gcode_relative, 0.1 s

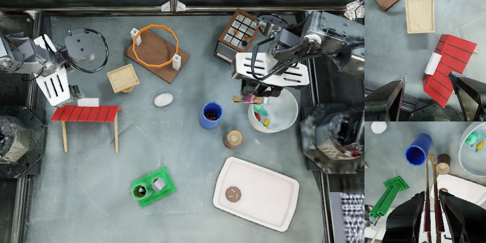R 61 -167 239, -16 24 -96, -10 -97 -23, 17. L 119 238 181, 10 -24 -97, -92 -38 0, 64. Camera -122 -7 845, 21 -2 -98, -1 -100 2

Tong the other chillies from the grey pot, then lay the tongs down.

T1 G91 G1 X0.1 Y-8.1 Z-0.1 A0.1 B-1.8 C5.7 S0.0
T2 G91 G1 X0.0 Y0.0 Z0.0 A0.0 B0.0 C0.0 S65.4
